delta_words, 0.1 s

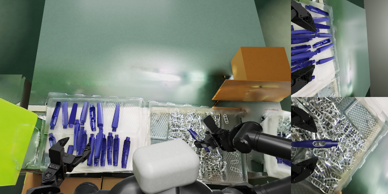R 307 1192 278, -22 93 28, 79 0 61, 72. L -295 1028 230, 21 57 80, 97 0 -26, 92. Camera 1257, 1 92 40, 100 -1 0

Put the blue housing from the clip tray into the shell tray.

R right 1 down 26 near 6 tipnear 1 close 14
